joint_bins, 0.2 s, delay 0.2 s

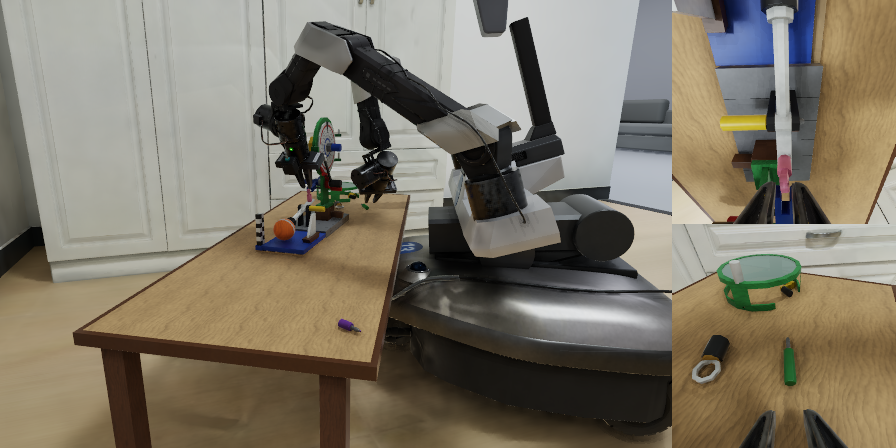R joints 43 133 -52 14 -56 117, 250 -237 342, 31 -64 -70, -90 -43 0, 21. L joints -34 134 -110 36 -17 -117, 382 10 425, -4 -50 -86, 99 -10 1, 13. Camera 76 1048 600, 21 -95 -25, -98 -21 0

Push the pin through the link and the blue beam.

121 127 136 110 128 114 56 128 128 128 128 128 128 34
